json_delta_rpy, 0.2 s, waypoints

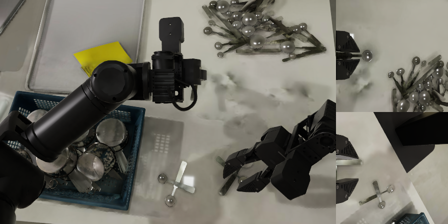R 244 -110 87, -31 41 -86, 59 79 17, 37. L 507 -4 67, 40 -24 -89, -2 -97 26, 13. Camera 154 39 782, 33 3 -95, 8 -100 0

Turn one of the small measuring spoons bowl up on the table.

{"right": {"position": {"x": -5.3, "y": 3.4, "z": -9.0}, "rotation": {"roll": -2.6, "pitch": -0.2, "yaw": 1.0}, "grip": 0.35}, "left": {"position": {"x": 0.2, "y": -1.2, "z": -8.5}, "rotation": {"roll": 3.3, "pitch": -1.6, "yaw": -1.6}, "grip": 0.00}}
